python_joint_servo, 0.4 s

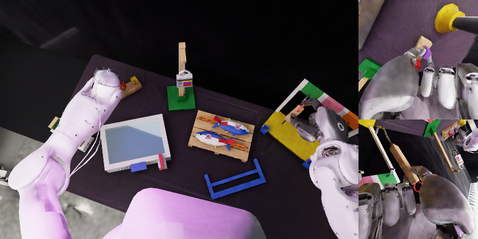R joints 54 -63 45 104 -85 5 -29, 558 -226 281, 43 50 -75, -86 48 -17, 17, tips -48 -81 193, -46 -107 194, -27 -77 97, -7 -80 91, 11 -88 81. L joints 55 -43 41 63 -121 39 -27, 549 417 64, -14 22 -97, 83 56 0, 11, tips -44 85 189, -45 105 191, -27 77 97, -6 80 92, 12 87 83. Camera 179 28 1032, 32 10 -94, 28 -96 0
right.servo_j([0.945, -1.095, 0.790, 1.811, -1.481, 0.084, -0.511])
right.gripper.move(0.017)
right.move_thumb(-0.048, -0.081, 0.193)
right.move_index(-0.046, -0.107, 0.194)
right.move_middle(-0.027, -0.077, 0.097)
right.move_ring(-0.007, -0.080, 0.091)
right.move_little(0.011, -0.088, 0.081)
left.servo_j([0.969, -0.750, 0.710, 1.107, -2.120, 0.679, -0.474])
left.gripper.move(0.011)
left.move_thumb(-0.044, 0.085, 0.189)
left.move_index(-0.045, 0.105, 0.191)
left.move_middle(-0.027, 0.077, 0.097)
left.move_ring(-0.006, 0.080, 0.092)
left.move_little(0.012, 0.087, 0.083)

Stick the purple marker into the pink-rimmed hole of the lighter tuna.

right.gripper.move(0.000)
right.move_thumb(-0.048, -0.080, 0.194)
right.move_index(-0.045, -0.107, 0.194)
left.servo_j([0.979, -0.778, 0.736, 1.169, -2.097, 0.737, -0.499])
left.gripper.move(0.000)
left.move_index(-0.045, 0.105, 0.190)
